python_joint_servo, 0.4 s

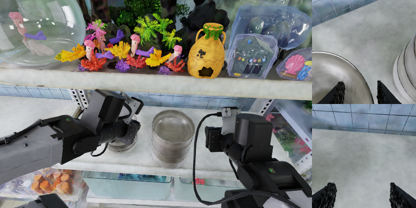R joints 2 22 16 -24 2 1, 237 -229 132, 86 -1 -51, -1 -100 0, 58. L joints -38 60 34 -14 -6 -2, 261 47 138, 65 -39 -65, -54 -84 -4, 37. Camera -83 -4 555, 73 -5 -68, -5 -100 2
right.servo_j([0.035, 0.390, 0.280, -0.421, 0.030, 0.013])
right.gripper.move(0.058)
left.servo_j([-0.658, 1.048, 0.590, -0.252, -0.099, -0.031])
left.gripper.move(0.037)

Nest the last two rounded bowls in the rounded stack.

right.gripper.move(0.059)
left.servo_j([-0.669, 0.880, 0.594, -0.430, -0.097, -0.041])
left.gripper.move(0.038)
